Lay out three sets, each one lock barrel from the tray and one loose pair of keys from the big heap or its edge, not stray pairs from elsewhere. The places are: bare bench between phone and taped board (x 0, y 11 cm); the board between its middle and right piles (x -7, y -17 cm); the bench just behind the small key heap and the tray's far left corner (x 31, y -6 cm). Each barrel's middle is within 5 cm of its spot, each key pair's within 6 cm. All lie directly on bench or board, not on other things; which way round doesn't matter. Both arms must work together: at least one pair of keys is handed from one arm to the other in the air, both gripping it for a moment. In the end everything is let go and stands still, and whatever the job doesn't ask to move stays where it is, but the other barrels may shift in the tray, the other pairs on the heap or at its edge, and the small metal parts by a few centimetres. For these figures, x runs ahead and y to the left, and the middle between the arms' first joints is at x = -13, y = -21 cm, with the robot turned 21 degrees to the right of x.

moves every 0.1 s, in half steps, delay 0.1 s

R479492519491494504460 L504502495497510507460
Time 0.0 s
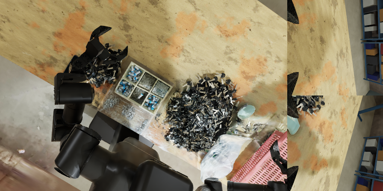C602 R662722159503556583600502496095e579706096 L480726272562559552566497425095e418712169

R457486540483488507460 L506502491498518514460
R462482539486488505460 L505500494499516513460
R462484539485488506463e529468461 L507502493498516511460
R455482544481488508478e541454454 L507504493498518514462
R447484542475484506488 L507502493498518514472
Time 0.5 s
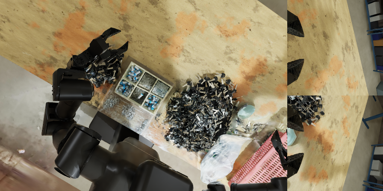C602 R653719168492565576600509502044e584702093 L481727270562566543556502417043e411709176

R448484544477484506500 L509502491498518514485
R448480548480484507500 L507502493498518514495
R451478549480484507500e567434497 L507502493498520514500
R451476549480482507500e572422501 L506504491496520515500
R453476540476484504500 L506504491496520515500
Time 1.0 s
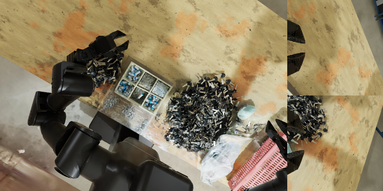C602 R638715179476576561597520513037e597689092 L483728267559574531540505409022e403702189

R457478540479486505500 L505502494498518514500
R454472539479482508500 L507502493499518516500
R452468536477482509500e562410547 L508502490497522517500
R471472528483488504500e546422534 L505502494498518514500
R475466520483486500500 L504502495498518514500
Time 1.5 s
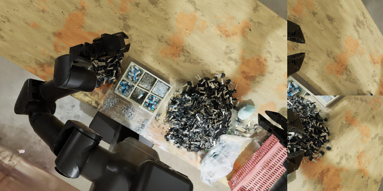C602 R624710189461584539592532522037e612670101 L484728265552583518522507403022e398692205

R455464519478480503500 L508504487495524518500
R447454515484472494500 L508502490498526521500
R451450510492468486500 L508502490498526521500
R472466505498480490500e510454508 L504500495499516513500
R473470490498478490500e508452494 L504500495499516513500
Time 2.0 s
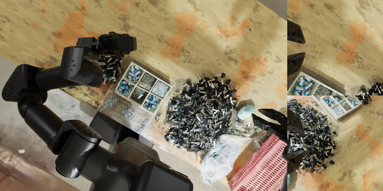C602 R611703191457589518586534537037e618657109 L486729262541591506501506400022e398681219

R466458472497470485500 L505504487495524518500
R455460463496466483500 L504504488497528519500
R455468456494466485500 L504504488498526521500
R449486458492464486500 L503506483498526521500
R446500462494466485500 L502502486499526520500
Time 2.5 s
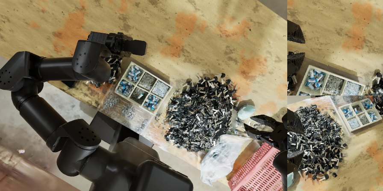C602 R601696183464593504577527557037e619648107 L487731257527596495480500402022e401672229

R466502475498478490500 L501500494499516513500
R467514481501486494500 L502502496499512508500
R455530481505486497500 L500504490498516511500
R444536476505484497500e497496482 L500506486498518514500
R447542476505488497500e497496482 L502508482500518510500
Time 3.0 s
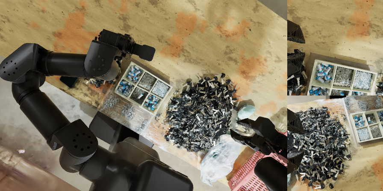C602 R589700177471596498567522571037e619646105 L486733254513599489465494406022e406668235

R453542482508490497500 L502510479499520506500
R450546484506490498500 L500510473498520504500
R466532487503494500500 L500506483500512503500
R465534488503494500500 L497510475500514500500
R460546491506492498500 L496516463500520497500e483486493
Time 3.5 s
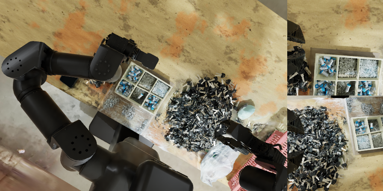C602 R578711174474596502562515577037e618649103 L487735248507599487451493413022e407667236

R446556486504490499500 L491520455500522497500e479484490
R463538489501494502500 L492512474500514500500
R463536489501494502500 L491516470500512500500
R459548494504494499500e497520507 L489522456500518497500
R445556487504490502500e497526510 L485526447499522498500
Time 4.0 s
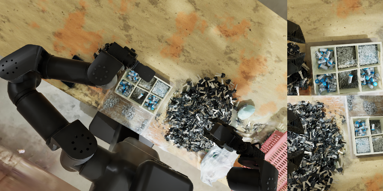C602 R568723172475597505558511581037e618656104 L486739239508599487437495422022e403665234

R467534491503494500500 L488516465498514501500
R463538489503494500500 L486518463499514498500
R457550491504492499500 L485524454500518497500
R444556483504490502500e493532515 L479530442499520498500
R461538486501494502500e498514511 L486520459499514498500
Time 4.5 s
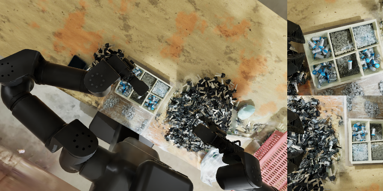C602 R560733171476597508553506584037e617662107 L483744229508599486427497432022e399663231

R465536488501494502500 L484518460500514500500
R461546496504494499500 L485522454500518497500
R449552487503492500500 L481528442497520500500
R459536487501494502500 L482520461498514501500
R466530487500494503500e498510514 L488516465497512500500
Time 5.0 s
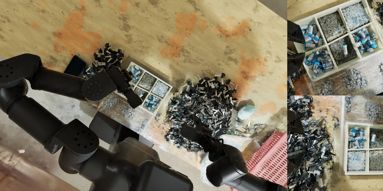C602 R550744169476596511549503587037e615669110 L480749219508599485418498443022e396662229

R473530492503494500500e499504516 L489514471500512497500
R479528495 L488514469500510500500
R481522497 L489512474498508501500
R482518495500498500500 L494510477497506500500
R485514496e504496512 L496508483499506498500
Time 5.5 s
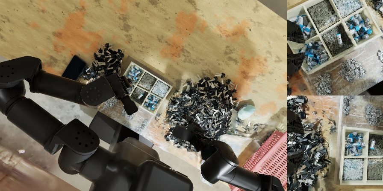C602 R544751168476596512546501589037e614672113 L478753212508598484413499451022e394662227

R489512495501498502500e506488513 L495506486
R496508505 L495504489500504500500
R499510498500498497500 L496504491
R494510499 L496506491500504500500
R490510497 L495506489
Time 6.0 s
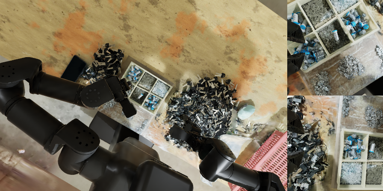C602 R542753167475596512545500589037e614672115 L478754210508598484411500454022e394662227

R493508497e506484513 L496504491
R496504498e508482511 L498502494
R507500510
R503500505
hold
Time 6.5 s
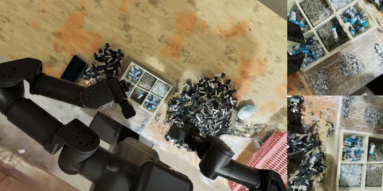C602 R541754167476596512545500589037e614671118 L477754208507598484411499455022e395664226

hold
hold
R495526503501498502500 L505514497513502505500
R490554507501494502500 L507528493525502512500
R490564497 L508540465510502508500
R486560500 L501550470501500504500
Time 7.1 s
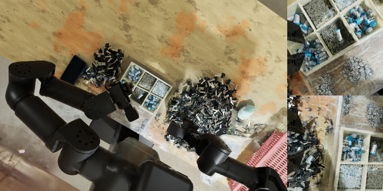C602 R540762169475596512543500590037e614673119 L479759207503600496410501456022e398674226

R487546502 L495542493
R486536498 L498532494
R490524500 L499522498
R492518499e498504514 L499518498
R494514499e499500513 L498514501
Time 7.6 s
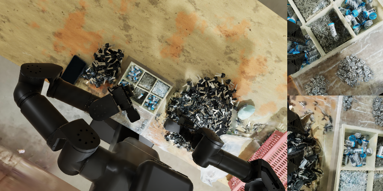C602 R538770169474596512542500591037e612676122 L478766206502600497411500455021e401679224

R498510501 L498510501
R500504503502498499463 L500508503500500500478
R500502500500498500463 L502504503500500500479
R502502499499500498474 L501502504500500500486
R502502499499500498481 L500502503500500500489
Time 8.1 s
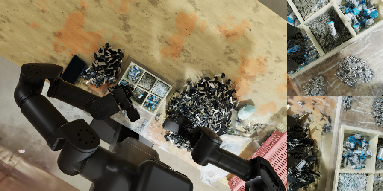C602 R537772169474596512542500591019e612676123 L478767206502600496411500455011e401680224

R502500499500500500481 L498502501501500502489
R503500500500500500481 L498500501501500502489
R502490499 L499492498497500500490
R502478499 L499484498493500497490
R498462501 L501472504492500496490
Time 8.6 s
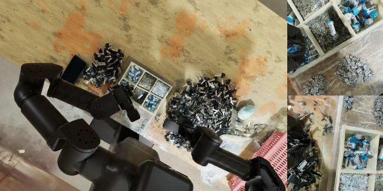C602 R537771169475596511542500591019e612676123 L478767206502600494411499455011e400678224

R498454504 L503464508493500493490
R497438507 L506454508491500491490
R500426507 L503448508489500491490
R498450511 L505466514495502493490
R497482510e505490507 L503486515
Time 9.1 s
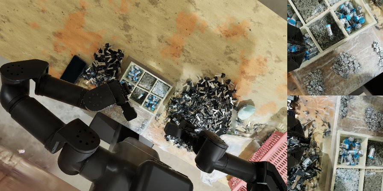C602 R537758169475596511542501591019e613674123 L478758205507598484411499455011e395668226

Re503492505 L502496503
R501498504
hold
hold
hold
